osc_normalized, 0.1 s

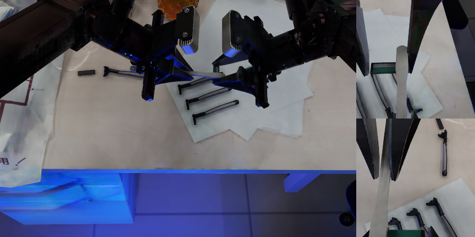R 362 -110 148, 5 76 -64, 100 -7 0, 37. L 355 -48 159, -6 -79 -62, -99 10 -2, 10. Camera -1 -1 697, 44 -5 -89, -1 -100 5

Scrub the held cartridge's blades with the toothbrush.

[0.000, 0.000, 0.000, 0.000, 0.000, 0.000, 1.00, 0.008, 0.002, -0.001, 0.000, 0.000, 0.000, 1.00]
